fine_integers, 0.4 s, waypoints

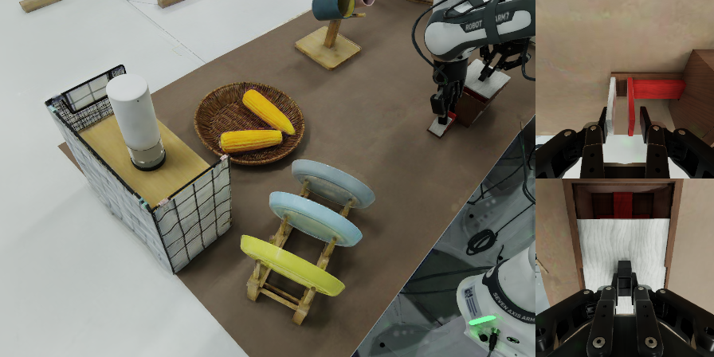R 343 -87 110, 2 -4 -100, 100 -3 2, 16. L 346 101 60, -41 0 -91, -1 -100 1, 39. Camera 246 960 732, 35 -45 -82, -72 -69 7
34285,-8713,11000,22206,21636,-250,1627,34597,10071,5964,30674,-160,-6576,3915

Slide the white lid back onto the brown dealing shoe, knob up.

34288,-5449,11025,22332,21939,-245,15,34592,10074,5964,30675,-152,-6575,3871
